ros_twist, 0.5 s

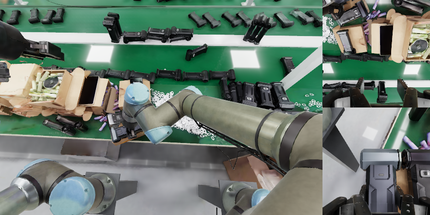R 270 204 77, -10 32 -94, 92 40 4, 51. L 377 364 442, 51 0 -86, 0 100 1, 60. Camera 69 7 766, 43 6 -90, 6 -100 -3

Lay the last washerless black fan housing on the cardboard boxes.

right_twist: {linear: {x: 0.000, y: -0.002, z: 0.006}, angular: {x: 0.00, y: 0.00, z: 0.00}}
right_gripper: {position: 0.066}
left_twist: {linear: {x: 0.000, y: 0.000, z: 0.000}, angular: {x: 0.00, y: 0.00, z: 0.00}}
left_gripper: {position: 0.060}
